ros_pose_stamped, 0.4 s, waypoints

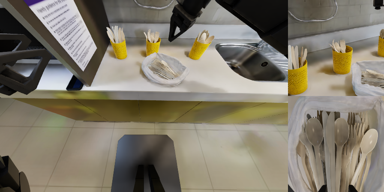R 590 -91 202, 21 27 -94, 78 -62 0, 16. L 395 266 266, 82 -57 4, -57 -82 0, 99. Base. Camera 218 26 363, 51 -1 -86, 0 -100 1
right_pose: {position: {x: 0.5899, y: -0.0906, z: 0.2023}, orientation: {x: -0.888, y: -0.427, z: -0.155, w: 0.076}}
right_gripper: {position: 0.0165}
left_pose: {position: {x: 0.3951, y: 0.2663, z: 0.2664}, orientation: {x: 0.662, y: -0.207, z: 0.687, w: 0.215}}
left_gripper: {position: 0.0988}
base: {forward: 0.0000, left: 0.0000, turn_left: 0.000}

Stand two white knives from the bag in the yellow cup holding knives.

right_pose: {position: {x: 0.5943, y: -0.0812, z: 0.1907}, orientation: {x: -0.888, y: -0.431, z: -0.146, w: 0.067}}
right_gripper: {position: 0.0295}
left_pose: {position: {x: 0.3952, y: 0.2664, z: 0.2665}, orientation: {x: 0.662, y: -0.207, z: 0.687, w: 0.215}}
base: {forward: 0.0001, left: 0.0000, turn_left: -0.001}
